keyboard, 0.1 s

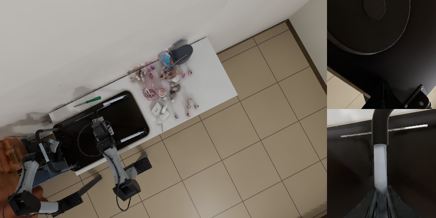R -365 1329 3, -40 86 31, 87 25 43, 15. L -630 1443 -165, 44 90 3, 89 -44 -13, 0. Camera 1466, 1 100 9, 100 -1 0

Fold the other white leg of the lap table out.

R> d12 r13 w6 x4
